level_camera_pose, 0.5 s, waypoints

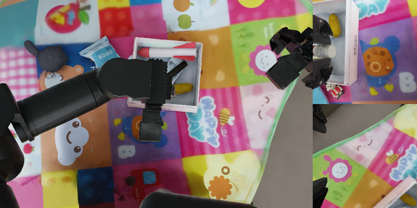R 331 939 303, 1 100 2, -65 -1 76, 82. L 0 1034 266, 2 98 18, -100 1 7, 25. Camera 1133, 0 98 22, 100 0 0
R583735326501600502435499576082 L500759316502598518400501507025

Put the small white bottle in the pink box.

L500776316501598518400500508000
